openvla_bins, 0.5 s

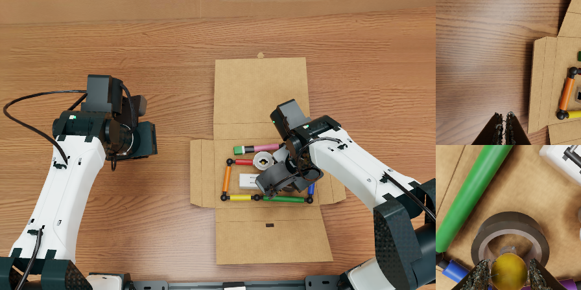R 175 74 879, 1 37 93, -56 -77 31, 24. L -149 2 798, 30 11 95, 95 -15 -28, 1. Camera 895, -1 -36 -93

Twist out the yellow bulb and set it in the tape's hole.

123 123 130 132 127 124 40 128 128 128 128 128 128 1
